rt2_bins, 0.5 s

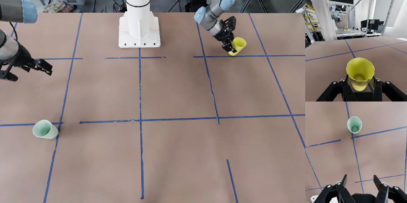R 445 -412 217, -17 1 -99, -20 -98 2, 88. L 174 580 47, 30 81 -50, 94 -35 0, 69. Camera 864 6 806, -41 6 -91, 6 100 4

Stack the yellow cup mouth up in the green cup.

0 129 133 128 128 128 128 2 128 128 136 127 128 128 139
